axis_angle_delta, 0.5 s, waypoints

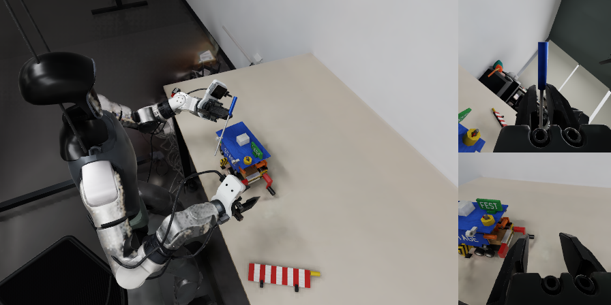R 327 -216 160, 93 23 -29, 24 -97 1, 35. L 347 -15 267, 27 -87 41, -77 6 63, 9. Camera 117 -545 792, 26 58 -77, 92 -40 0

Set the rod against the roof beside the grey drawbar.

right position: 0.0 0.0 0.0; rotation: 0.41 -0.71 0.56 0.1; gripper: 3.6
left position: 1.4 2.5 0.9; rotation: -0.89 0.41 0.21 16.7; gripper: 0.0
